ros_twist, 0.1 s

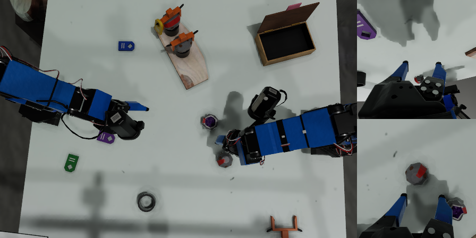R -57 -117 49, -1 0 -100, 32 95 0, 46. L -26 107 50, -10 -64 -76, 93 -34 15, 46. Camera -118 1 722, 16 2 -99, 12 -99 0

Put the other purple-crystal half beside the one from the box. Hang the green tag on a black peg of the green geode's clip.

right_twist: {linear: {x: 0.000, y: 0.000, z: 0.000}, angular: {x: 0.00, y: 0.00, z: 0.00}}
right_gripper: {position: 0.046}
left_twist: {linear: {x: -0.088, y: 0.061, z: -0.004}, angular: {x: 0.35, y: -0.19, z: -0.63}}
left_gripper: {position: 0.046}
